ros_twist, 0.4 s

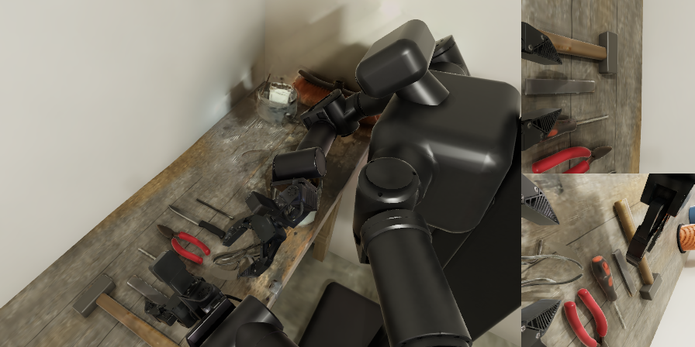R 281 293 39, 41 68 -61, 86 -52 -1, 95. L 361 452 67, 77 0 -64, 0 -100 0, 59. Camera -19 613 816, 38 -58 -72, -85 -53 -1

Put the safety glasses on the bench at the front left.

right_twist: {linear: {x: -0.012, y: -0.022, z: 0.052}, angular: {x: 0.00, y: 0.00, z: 0.00}}
right_gripper: {position: 0.095}
left_twist: {linear: {x: 0.000, y: 0.000, z: 0.000}, angular: {x: 0.00, y: 0.00, z: 0.00}}
left_gripper: {position: 0.059}
